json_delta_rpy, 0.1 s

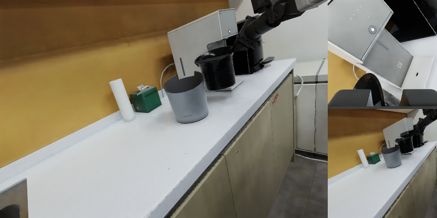R 542 -248 212, 81 -55 -22, -51 -47 -72, 9. Camera 204 451 279, 76 -57 -32, -65 -71 -28

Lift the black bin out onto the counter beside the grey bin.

{"arm": {"position": {"x": -0.9, "y": 0.5, "z": -7.6}, "rotation": {"roll": 0.4, "pitch": 0.2, "yaw": -0.2}, "grip": 0.00}}
